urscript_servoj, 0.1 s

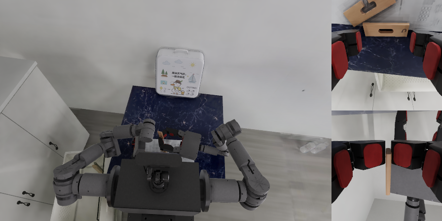R joints -20 103 57 71 -51 -110 -165, 391 39 128, 24 97 -4, -97 24 2, 1. L joints -137 -107 165 -91 -48 131 -8, 314 212 29, -1 31 -95, -100 -1 1, 106. Camera -156 -29 1333, 54 2 -84, 4 -100 1
servoj([-0.3460, 1.7924, 1.0002, 1.2435, -0.8828, -1.9267, -2.8829]) # right
rq_move(251) # right
servoj([-2.3949, -1.8759, 2.8878, -1.5832, -0.8389, 2.2867, -0.1433]) # left
rq_move(0) # left

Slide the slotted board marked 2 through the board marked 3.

rq_move(255) # right
servoj([-2.3838, -1.8747, 2.8883, -1.5843, -0.8230, 2.2873, -0.1375]) # left
